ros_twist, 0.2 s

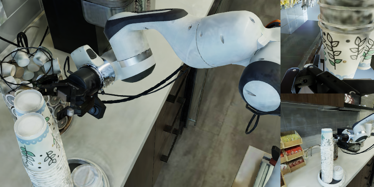R 599 197 355, 9 96 26, -100 9 0, 88. Camera 155 507 996, 32 -55 -77, -86 -50 0

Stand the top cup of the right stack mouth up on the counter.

twist: {linear: {x: 0.006, y: 0.045, z: 0.013}, angular: {x: 0.02, y: -0.01, z: 0.04}}
gripper: {position: 0.088}
